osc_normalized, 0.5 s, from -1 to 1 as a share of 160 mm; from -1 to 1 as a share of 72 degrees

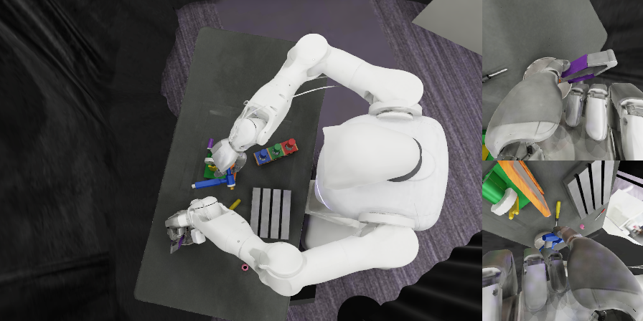R 466 43 208, -6 16 -98, -95 -31 1, 13, tips -47 -78 195, -46 -99 193, -28 -72 101, -7 -73 95, 13 -82 86. L 613 300 117, 13 77 -63, 99 -17 -1, 28, tips -47 72 195, -47 111 196, -26 75 101, -7 77 96, 12 80 85. Camera 393 244 1402, 3 -20 -98, -99 -14 0

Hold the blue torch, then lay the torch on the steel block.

[0.000, 0.000, 0.000, 0.000, 0.000, 0.000, 1.00, 0.000, 0.000, 0.000, 0.000, 0.000, 0.000, 0.000, 0.000, 0.000, 0.000, 0.000, 0.000, 0.000, 0.000, 0.000, -0.003, 0.002, -0.071, 0.002, 0.002, 0.001, 1.00, 0.000, 0.000, 0.000, 0.000, 0.000, 0.000, 0.000, 0.000, 0.000, 0.000, 0.000, 0.000, 0.000, 0.000, 0.000]
